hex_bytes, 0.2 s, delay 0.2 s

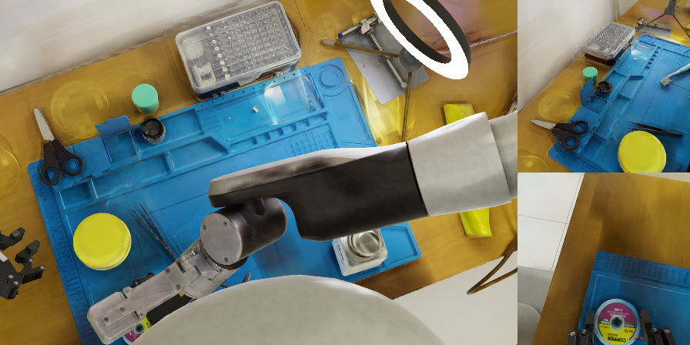R -151 1089 75, -54 76 -36, -56 -1 83, 48. L -287 1006 166, 48 64 59, 78 -1 -63, 17. Camera 1107, 0 97 25, 100 0 0

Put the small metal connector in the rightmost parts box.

78684B66D665803A036AC9528D79F78076CC800BDD
